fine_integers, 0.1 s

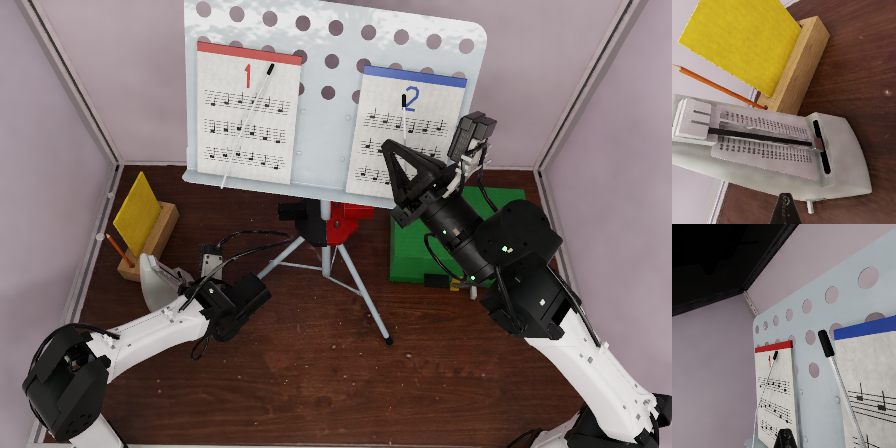R 297 -81 619, 73 63 27, 67 -56 -49, 0. L 322 292 146, 62 61 -49, 21 -74 -64, 0. Camera -123 -12 1113, 53 0 -85, 1 -100 1
29662,-8131,61949,-14802,-1370,-15866,0,32199,29242,14576,-22256,617,-9003,0

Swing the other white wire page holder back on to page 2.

29799,-8572,62249,-14781,-1317,-15870,0,32189,29234,14549,-22265,620,-8997,0
